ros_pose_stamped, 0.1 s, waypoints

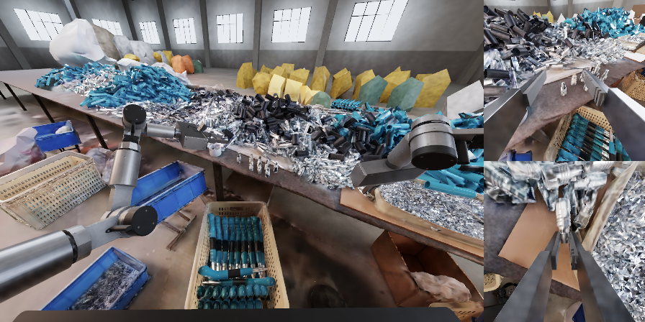R 547 -448 47, 35 -23 -91, -4 -97 23, 11. L 750 72 145, 44 -83 -34, -89 -46 0, 49. Base. Camera 137 0 449, 83 -1 -56, -1 -100 1
right_pose: {position: {x: 0.5468, y: -0.4480, z: 0.0468}, orientation: {x: 0.977, y: -0.001, z: 0.177, w: 0.116}}
right_gripper: {position: 0.0111}
left_pose: {position: {x: 0.7498, y: 0.0719, z: 0.1452}, orientation: {x: 0.700, y: -0.424, z: 0.492, w: 0.297}}
left_gripper: {position: 0.0494}
base: {forward: 0.0000, left: 0.0000, turn_left: 0.000}

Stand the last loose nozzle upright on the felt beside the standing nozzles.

right_pose: {position: {x: 0.5612, y: -0.4174, z: 0.1029}, orientation: {x: 0.985, y: -0.056, z: 0.150, w: 0.057}}
right_gripper: {position: 0.0000}
left_pose: {position: {x: 0.7501, y: 0.0717, z: 0.1451}, orientation: {x: 0.703, y: -0.419, z: 0.493, w: 0.296}}
left_gripper: {position: 0.0496}
base: {forward: 0.0000, left: 0.0000, turn_left: -0.001}
